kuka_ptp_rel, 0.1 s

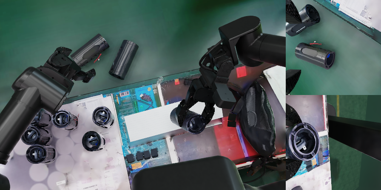R joints -68 -47 109 -80 -2 -58 52, 207 -131 173, -59 44 -68, 31 90 32, 62. L joints -48 42 -64 -93 -145 -54 16, 512 164 132, 34 -31 -89, 81 57 12, 93. Camera 156 39 1206, 17 -5 -98, -26 -97 0

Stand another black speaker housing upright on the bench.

R: PTP_REL {A1 1.30, A2 0.27, A3 1.16, A4 0.77, A5 -2.91, A6 1.15, A7 0.62}
R: GRIP(29.5)
L: PTP_REL {A1 -1.65, A2 -2.17, A3 -2.32, A4 3.86, A5 -2.19, A6 0.81, A7 1.73}
L: GRIP(93.8)
